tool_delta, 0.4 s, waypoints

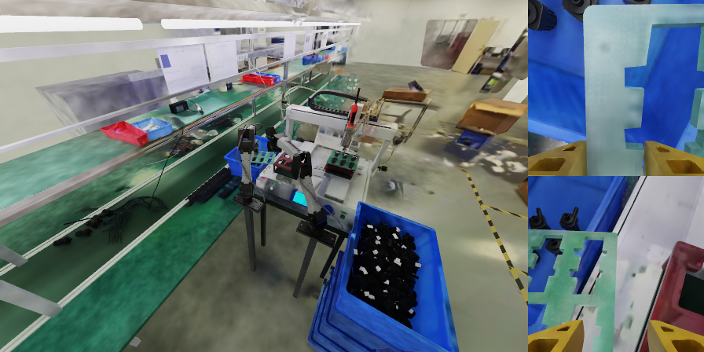R 79 692 1125, 9 70 71, 99 -1 -12, 36. L -91 788 1209, 1 98 20, 99 2 -16, 30. Camera 1052, 0 64 77, 100 0 0

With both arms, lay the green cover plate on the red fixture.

R503485509503502497499 L514491456500510492487
